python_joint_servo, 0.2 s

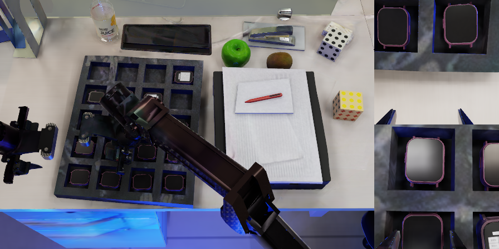R joints 48 156 150 -58 -15 -35, 375 182 38, 6 47 -88, 100 -6 4, 43. L joints 18 107 80 -63 21 113, 341 345 75, 7 -35 -94, -99 7 -10, 50. Camera 1 0 914, 45 0 -90, 0 -100 -1
right.servo_j([0.833, 2.720, 2.622, -1.021, -0.261, -0.612])
right.gripper.move(0.043)
left.servo_j([0.316, 1.862, 1.395, -1.102, 0.369, 1.969])
left.gripper.move(0.050)

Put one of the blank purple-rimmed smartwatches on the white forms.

right.servo_j([0.835, 2.589, 2.464, -0.981, -0.247, -0.611])
left.gripper.move(0.051)
